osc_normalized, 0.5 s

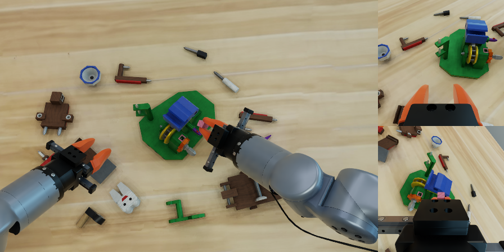R 329 -44 138, 60 47 -64, 79 -47 39, 11. L 302 163 137, 59 -47 -66, -62 -79 0, 31. Camera 138 1 756, 30 -2 -95, -8 -100 0

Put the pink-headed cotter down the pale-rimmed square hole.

[-0.024, 0.109, -0.038, 0.254, 0.078, -0.124, 1.00, 0.000, 0.000, 0.000, 0.000, 0.000, 0.000, 0.30]
